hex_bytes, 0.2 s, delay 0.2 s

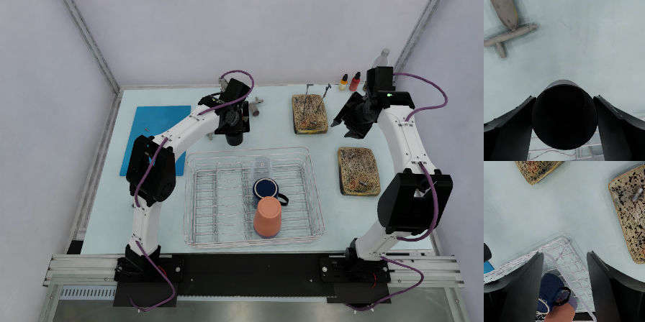R 289 757 564, -10 85 51, 79 38 -48, 48. L -50 833 622, 6 82 57, 100 -8 0, 63. Camera 952, -2 86 51, 100 3 0

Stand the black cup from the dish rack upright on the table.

8248549A877A7EA80A98C7858028917FF8077FB619
